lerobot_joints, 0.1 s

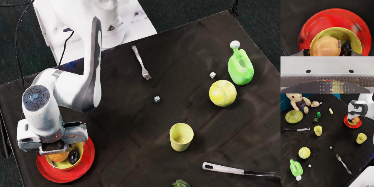R joints -20 24 -16 -106 10 131 20, 528 -362 73, 0 0 -100, 26 97 0, 74. Camera 1083 -324 1126, -50 22 -84, 40 91 0
{"j1.pos": -20.2, "j2.pos": 24.0, "j3.pos": -15.8, "j4.pos": -105.9, "j5.pos": 9.7, "j6.pos": 130.7, "j7.pos": 19.8, "grip.pos": 92}

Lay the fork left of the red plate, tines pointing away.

{"j1.pos": -18.0, "j2.pos": 17.4, "j3.pos": -16.6, "j4.pos": -110.5, "j5.pos": 7.3, "j6.pos": 128.5, "j7.pos": 21.6, "grip.pos": 92}
